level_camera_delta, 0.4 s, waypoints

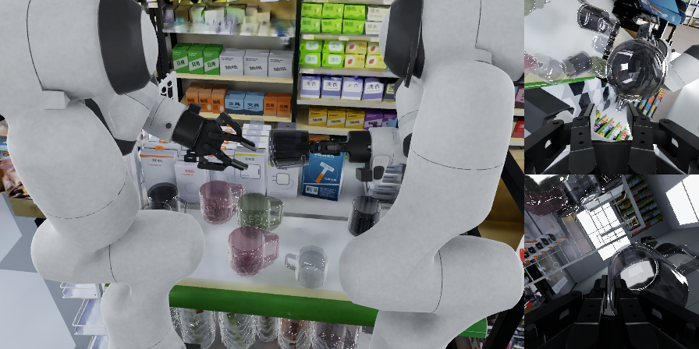R 93 555 895, -100 5 6, -7 -50 -86, 7. L -38 529 822, 90 40 -15, 43 -85 30, 37. Camera 838, 0 58 82, 100 0 0

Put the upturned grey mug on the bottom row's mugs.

R514479520500508519494 L521474506521506479500
